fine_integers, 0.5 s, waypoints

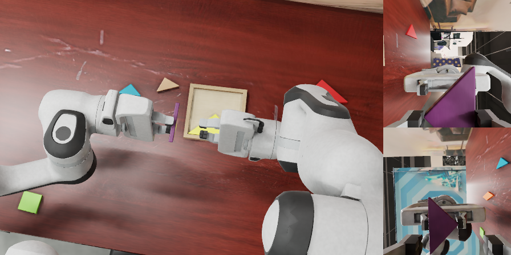R 447 -24 202, -2 100 -3, -2 -3 -100, 60. L 437 56 213, 3 -100 -4, -1 -4 100, 47. Camera 91 -64 1226, 33 6 -94, 19 -98 0
44658,-2373,20245,-15991,-64,314,6036,43693,5552,21350,16058,211,318,4676

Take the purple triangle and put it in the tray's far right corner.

43131,-1841,21191,-15701,-3,24,6059,42894,4324,20944,15711,-13,-67,4083
